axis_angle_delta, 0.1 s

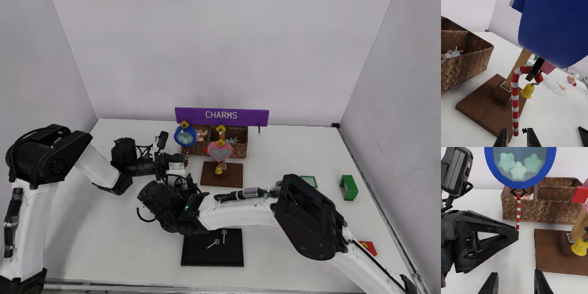R 333 100 119, 96 3 -26, 3 -100 1, 30. L 417 111 96, 26 -96 -10, -87 -28 41, 16. Camera -163 -11 691, 75 0 -67, 2 -100 2

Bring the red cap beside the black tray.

right position: 0.0 0.0 0.0; gripper: 2.9
left position: 0.5 -0.1 1.9; rotation: -0.31 -0.95 0.01 5.6
